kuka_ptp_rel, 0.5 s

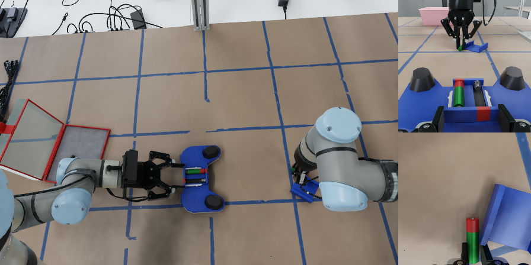R joints 86 -81 136 -147 -89 105, 400 -264 18, 0 0 -100, -94 33 0, 18. L joints -76 -117 -139 -50 24 128, 388 76 50, 0 -95 -31, -100 0 0, 62. Camera 171 -12 823, 42 4 -91, -3 -100 -6

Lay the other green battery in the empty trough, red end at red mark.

R: GRIP(0.4)
L: GRIP(22.3)
